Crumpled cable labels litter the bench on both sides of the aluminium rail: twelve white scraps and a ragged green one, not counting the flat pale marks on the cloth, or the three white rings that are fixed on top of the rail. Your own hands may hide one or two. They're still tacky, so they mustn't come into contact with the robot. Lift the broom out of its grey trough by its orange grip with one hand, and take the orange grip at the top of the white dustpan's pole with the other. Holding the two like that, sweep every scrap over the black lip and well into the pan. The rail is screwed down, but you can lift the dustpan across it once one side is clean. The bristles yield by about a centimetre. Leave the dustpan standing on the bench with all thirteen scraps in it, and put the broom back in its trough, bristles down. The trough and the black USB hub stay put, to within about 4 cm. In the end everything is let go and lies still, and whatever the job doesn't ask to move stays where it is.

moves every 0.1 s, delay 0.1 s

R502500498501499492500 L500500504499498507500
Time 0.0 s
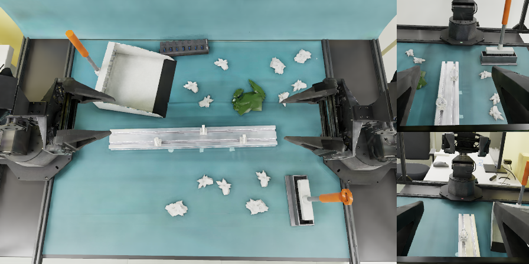C574 R541617289400495500500495600066 L455624295600503500500497400066

R503499496503499484500 L499500509498496514500
R504494493505497481500 L499495513498494518500
R505491489505495480500 L499493517498493519500
R505491486506493481500 L499493519497492518500
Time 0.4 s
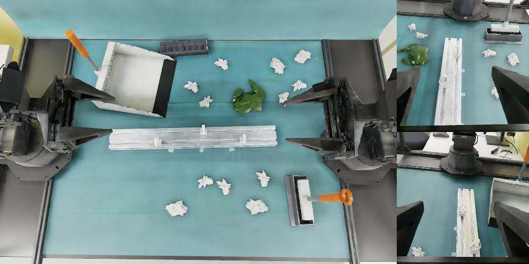C574 R543619288402519499497490599066 L454626298597525504505494400066

R505490485505493481500 L499494520497491518500
R505492485506492481500 L498494521496491518500
R505492484507491481500 L498494522496491518500
R505492484508490482500 L497494523495490518500
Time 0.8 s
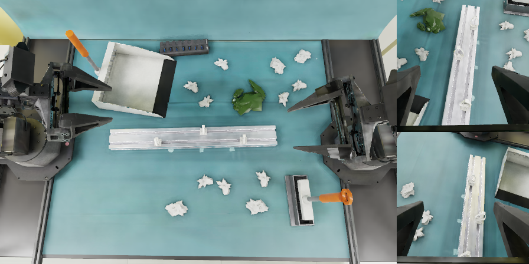C574 R545618284410543493485484598066 L453626304588547511517492402066

R506493483508490482500 L497495523495490518500
R506493483508489482500 L496494524495489516500
R507494483508489483500 L495494524494489516500
R507493484508488484500 L493495525494488515500
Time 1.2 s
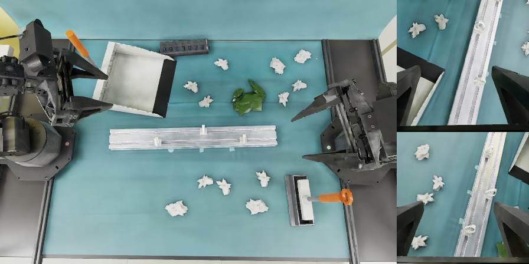C574 R547618279424564489469479593066 L451626311573566517530491405066

R507493482509487484500 L493495526493488515500
R507493482509487485500 L491495526493487515500
R508494482509486485500 L491495526493487514500
R509495483509485486500 L489496526492486514500
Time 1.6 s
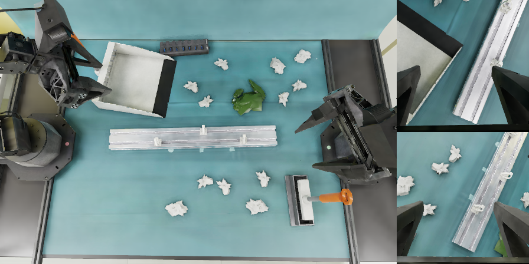C574 R550618274441580487451477584066 L448627319555581520546491412066

R509495484508485486500 L489496526492486513500
R510495483508484487500 L487496526492486512500
R510495483508484487500 L486496526492485512500
R511495482508483488500 L484496526492484511500
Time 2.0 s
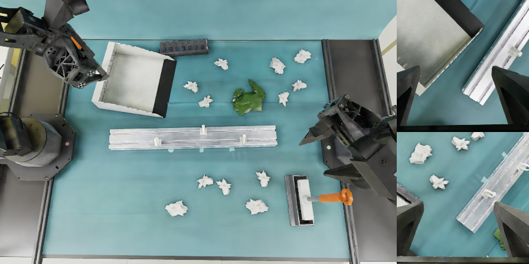C574 R553619269459590487432479570066 L443628328537591518562491422066

R512496482508483488500 L483497526492484511500
R512496483507482489500 L482496527492484510500
R512496484507482490500 L480497527492484509500
R513497484507481490500 L478497526493483508500
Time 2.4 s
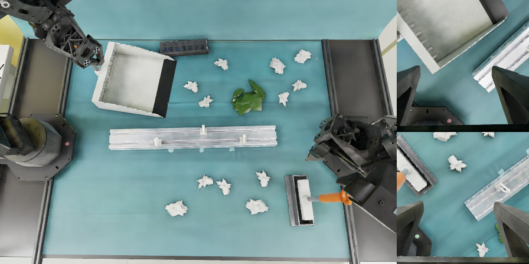C574 R557620264477597490416485553066 L437630336519597513576494436066

R515497483507481491500 L477497526493482508500
R515497483506480492500 L476498525493482507500
R516497484506480492500 L474499525493482506500
R515497486505480493500 L474498523494482505500
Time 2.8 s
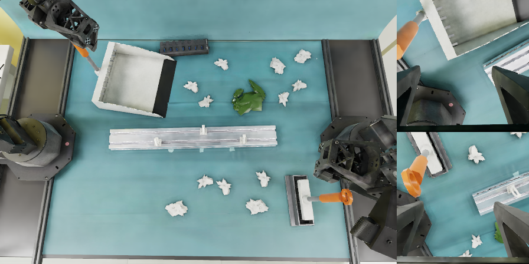C574 R562621259491599496405493530066 L429631344506600505589497454066

R513497487503483495500 L476498519495484504500
R511496489502486497500 L480496515497487503500
R508495492500491499500 L488495510499492501500
R507496494500492499500 L489495508500493500500
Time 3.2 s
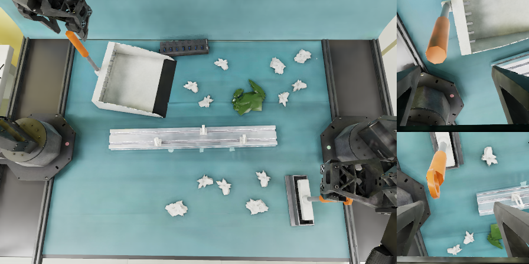C574 R565622256498600499401498513066 L423633350501600499595499469066

R506495494500492500500 L489495508501493500500
R507496493500492500500 L489495507501493500500
R507495493499493500500 L490494507501494500500
R506495495499494500500 L490495506501495500500
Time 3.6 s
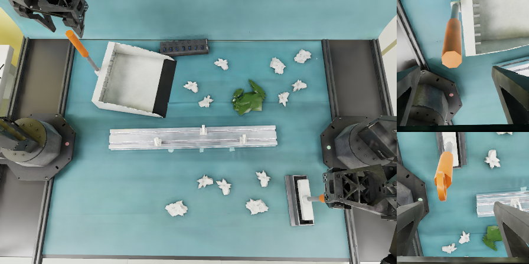C574 R567623254499600500400499505066 L420633352500600498597500475066

R505496495499494500500 L490495507501495500500
R505496495499494500500 L491495506501494500500
R506496495499494500500 L492494505501495499500
R505496496499496500500 L494494504501497499500
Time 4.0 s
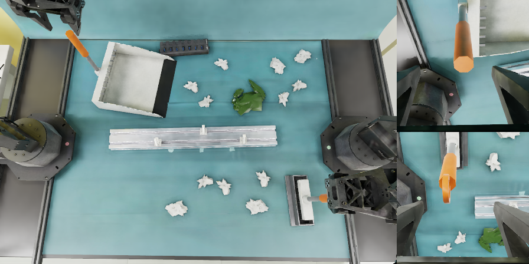C574 R568623253500600501400500500066 L418634353499600497598500480066

R504496497 L496493503
R503496498 L498493502
R503496497 L498493501
R503496497 L498492501
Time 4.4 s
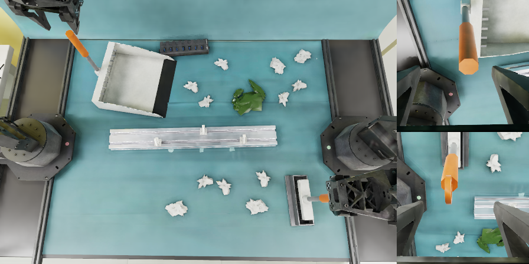C574 R568623253500600501400500498066 L417634353499600496598500482066

R502496498 L498492501
R501496499 L499494501
R500497500 L499496500
L500497500
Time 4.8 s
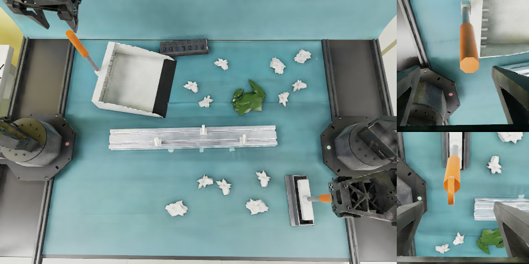C574 R569622253500600500400500497066 L417632354500600497598500482066

hold
hold
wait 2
R502514501 L503513498
R504527502 L507526497500499500500
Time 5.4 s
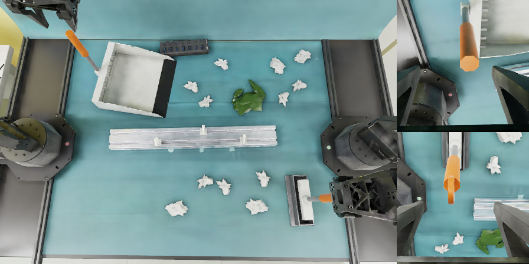C574 R569622253499600500400499497066 L417632354500600499598499482066

R506537502 L508536495
R506537502 L508536494
R505533502 L507531494
R504527501 L504527495
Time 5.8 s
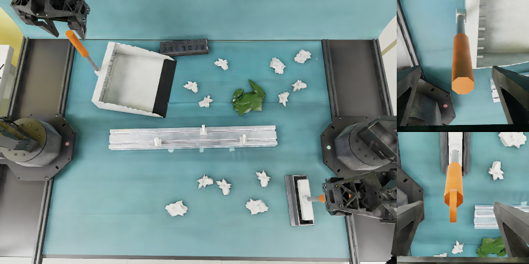C574 R570633253499600499400499497066 L419642353501600500599499483066

R504523501 L502524496
R503520501 L501521497
R503517501 L501518496
R503516501 L501516496
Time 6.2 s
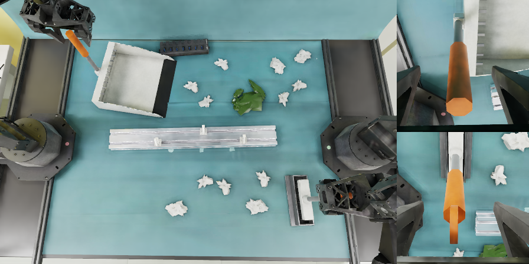C574 R570638253499600499400499497066 L419648353501600500599499483066

R503515501 L501516496
R503512501 L501514496
R503509501501501498460 L501510496498499502460
R503506501501501498460 L501508496498499502460
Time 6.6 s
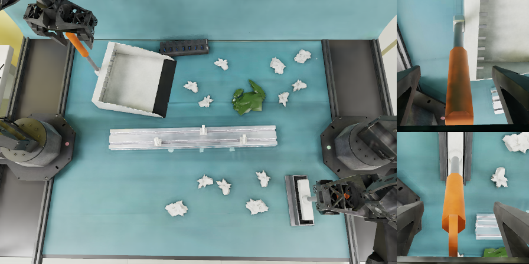C574 R570641253499600499400499497053 L419650353501600500599499484053

R503506501501501499460 L500507496498500502460
R503506502501501499466 L500507496498501502466
R503506502502501499479 L500507496499500501479
R502505501501500499481 L500506496499500501482
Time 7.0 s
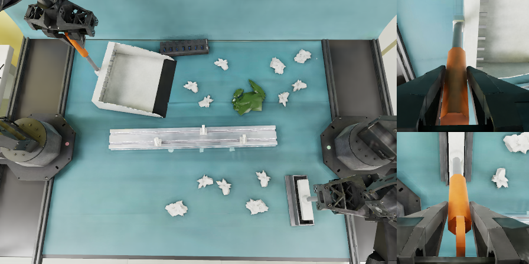C574 R570641253498600499400498497019 L420650353501600500599499484018

R501504502501500499482 L500506497499500501482
R502505502501500498482 L499506497498500501482
R501508502 L500507497
R502511502 L500509497
R501509501 L500508497
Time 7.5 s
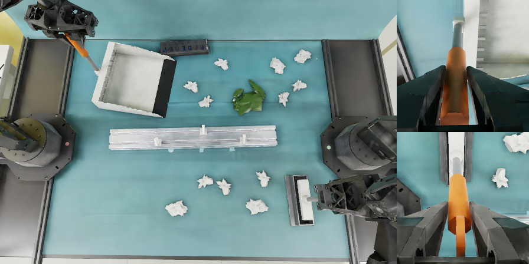C574 R570641253498600498400498497019 L420650353501600501599499484018

R501509501 L500508497
R501509501 L500508497
R502509502 L500508497
R501509502 L500508497
R502509502 L500508497
R502509501 L500508497
R502509501 L500508497
R502497503 L502507491498498501490
R502485504 L505505485498496501490
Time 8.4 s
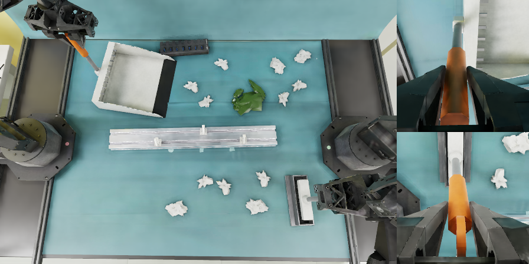C574 R570641253498600498400497497019 L420650353501600501599499484018

R501472505500500498490 L507504479497494501490
R499460502 L508503476497494501490
R499459502 L508503477497495501490
R498457502 L508502477497495501490
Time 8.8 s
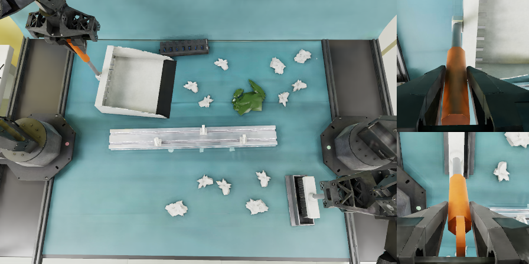C574 R571631254500600499400500497019 L422650347500600501600500493018

R497457502 L508501477498495500490
R497457503 L508500479499495500490
R491470514 L507499480499495500490
R486481525 L507497480499495500490
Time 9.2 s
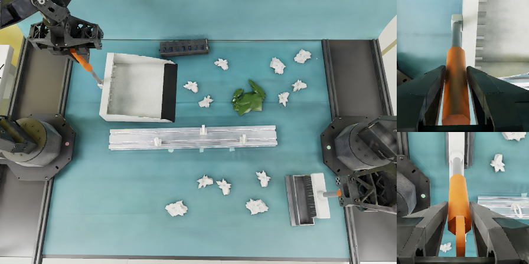C574 R571618256501600499400501496019 L424650340500600499600500500018

R481488535 L504498486500497500490
R481489538 L502499493
R483489537 L500499498
R485489537
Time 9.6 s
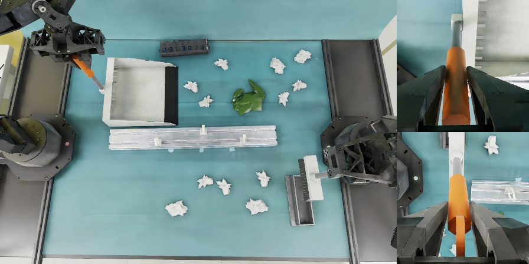C574 R565616268501600499400501496019 L426649337500600499600500502018

R487490538
R488491538500500501490
R492493540
R495495541
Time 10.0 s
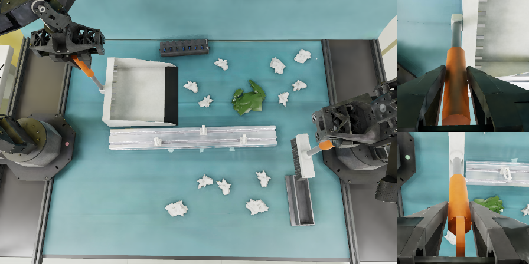C574 R561613281500600499400500495019 L425649337500600499600500502018

R497497543
R502500543500501502490
R507504542
R511507539
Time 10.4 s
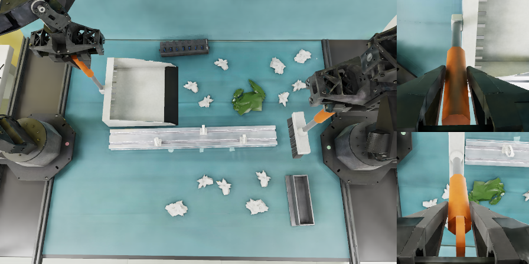C574 R562613296498600499400498495019 L425649337500600499600500502018

R514511536
R517513534500500500490
R520514534
R523515533
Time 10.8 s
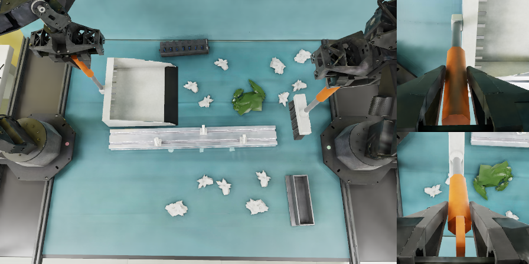C574 R567617308498600500400498494019 L425649337500600499600500502018

R524515532
R525515531
R527515530
R526515528
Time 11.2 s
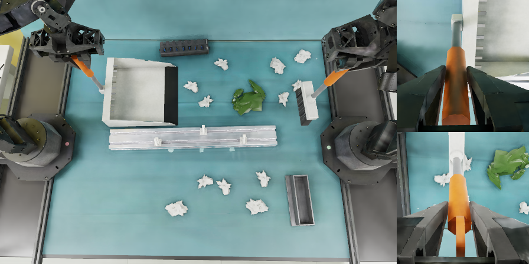C574 R575622319498600500400498494019 L425649337500600499600500502018

R527515528
R527514527499500499490
R526513525
R517509515
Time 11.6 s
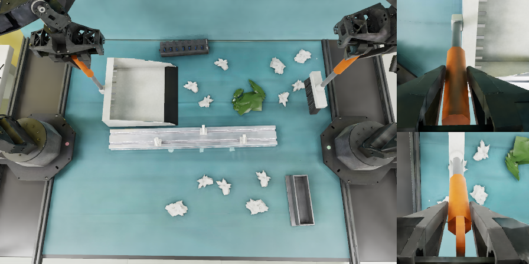C574 R585626328498600500400498493019 L425649337500600499600500502018

R514509512
R513509511
R514509512
R513508511
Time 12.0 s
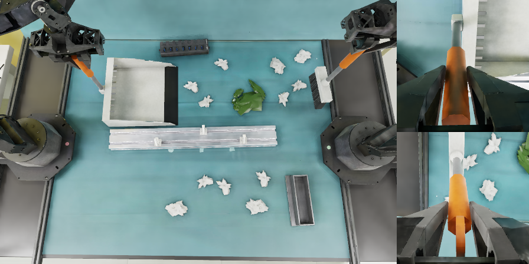C574 R589628332498600500400498494019 L425649337500600499600500502018

R510507508
R509505507
R508505506
R508505505
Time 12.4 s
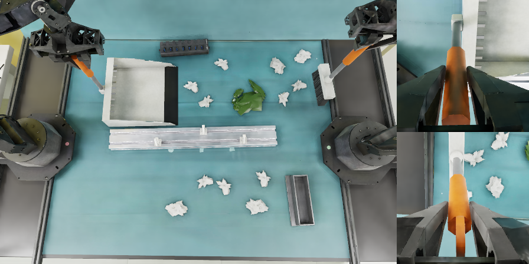C574 R592629335498600500400498494019 L425649337500600499600500502018

R508506505
R507505505
R505504503
R503503501
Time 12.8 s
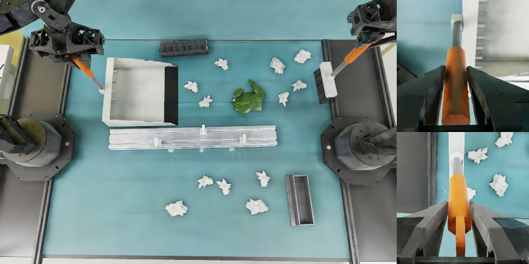C574 R593630337498600500400498494019 L425649337500600499600500502018

R502502500
R502502500
R502502500
R502502499
R502501499
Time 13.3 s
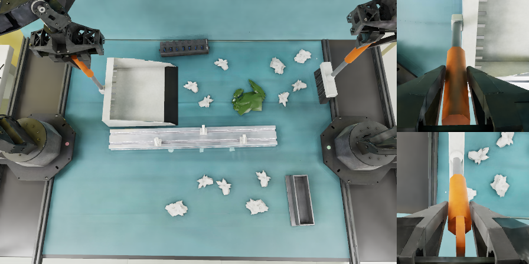C574 R593631337498600500400498494019 L425649337500600499600500502018

hold
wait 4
R500500504500495500490 L502500502500499500490
R500500507501489500490 L504500505
R500500509501488500490 L507500507500498500490
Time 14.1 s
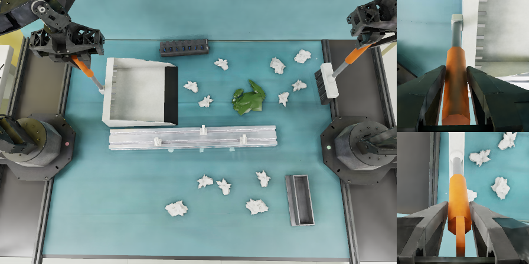C574 R594631337499600499401499488019 L425650337499600498600501503018

R500498509502489500490 L508499509500497500490
R499508507502493500490 L507497507
R499518505502497501490 L505497505
R496520502 L504497503
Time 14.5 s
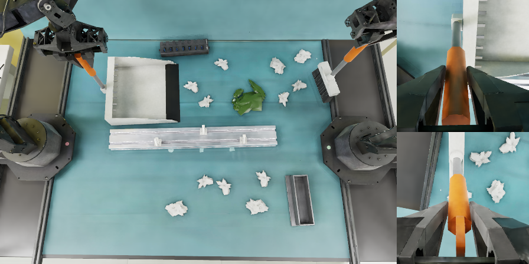C574 R594634339499600499402499478019 L427650338498600498600502505018

R495515500501498500490 L503497504
R481508495501493500490 L504497503
R467503490501489500490 L503497503
R464501488500489501490 L503498502
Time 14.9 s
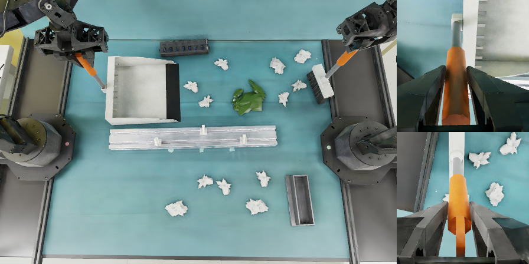C574 R589639338500600500404500472019 L427650339499600498600502505018

R463499488500492501490 L502498502
R462497488501495501490 L501499501
R458496487502496501490
R457495487502497502490
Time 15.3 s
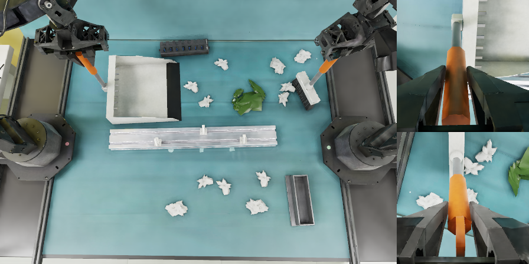C574 R577640334501600498406500465019 L428649339499600498600501505018

R457495489502500502490
R457495489501503502490
R456495490501504502490
R455495490501505503490
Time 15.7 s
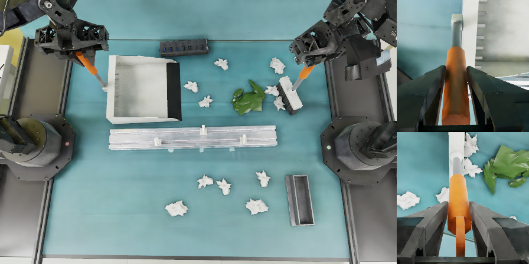C574 R564640330502600498405501468019 L428649339499600498600501505018

R455494491501507503490
R455493492501508503490
R454493493501510503490
R453493494501510503490
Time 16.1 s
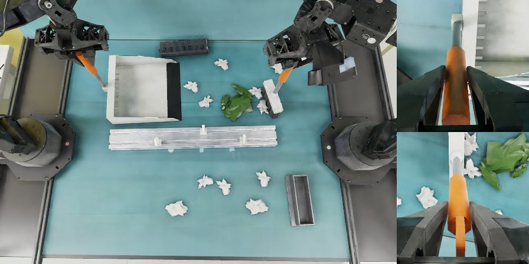C574 R550640328502600498402501479019 L428649339499600498600501505018

R458493495501509503490
R458493497501509503490
R456492499501510503490
R459492500501509503490
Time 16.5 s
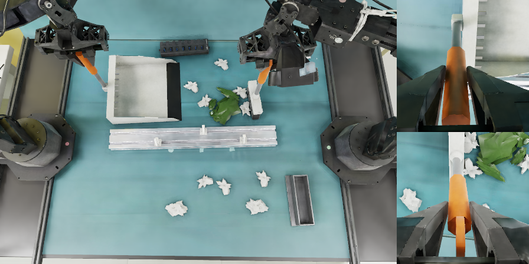C574 R536640328502600498400502492019 L428649339499600498600501505018

R459491501501509503490
R458491503501509504490
R457490505502508504490
R456489506502506504490
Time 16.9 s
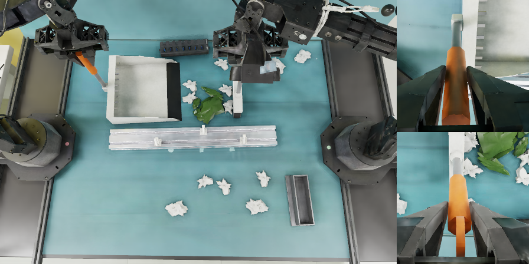C574 R523641331502600498400502504019 L428649339499600499600501505018

R456489506501505504490
R456488507501504504490
R456487508501502504490
R457487508501500504490
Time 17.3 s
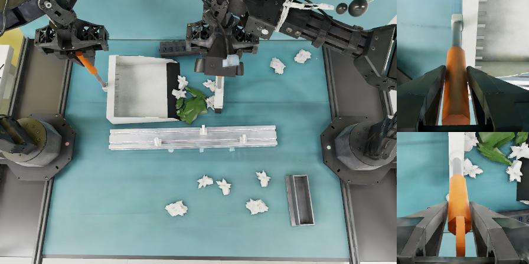C574 R509642335503600498400503509019 L428649339499600499600501505018

R457486510501496509490
R458485511502492513490
R464482514501490517490 L515500501
R471479516501491520490 L530500502
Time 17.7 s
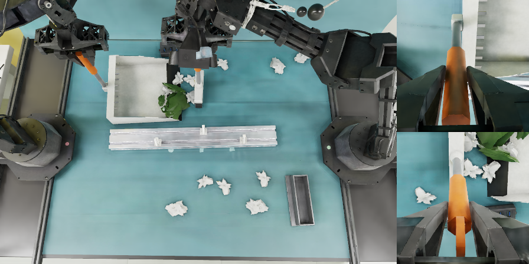C574 R495642339495600498400495501019 L428650339499600498600501506018

R481479514501495517490 L530500502
R485481511501498514490 L531499502
R485483506501499512490 L533498503
R485483502501499511490 L531498502
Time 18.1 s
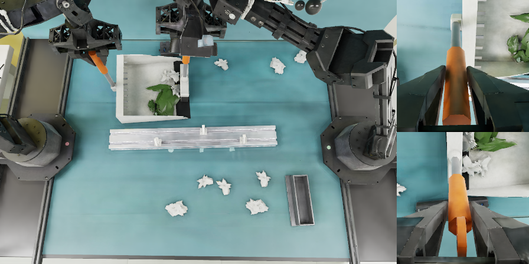C574 R491641345483599498401483497019 L437650340498600498600503507018

R486486498501499509490 L526499500
R493473496500499509490 L519499498500502498490
R501459495500498510490 L514499498500503498490
R508449496501498511490 L509498498501502498490
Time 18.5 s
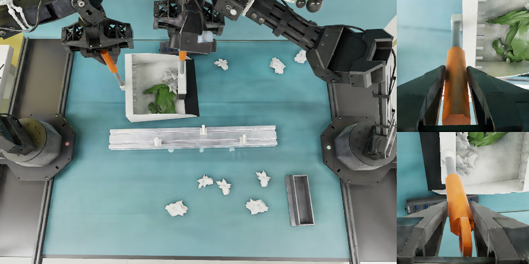C574 R490640345479598497402479496019 L442650340498600498600502507018

R522451501502497505490 L505498500
R534456505502496499490 L504498501
R542467509503495495490 L503498500
R542471513503495494490 L502499501
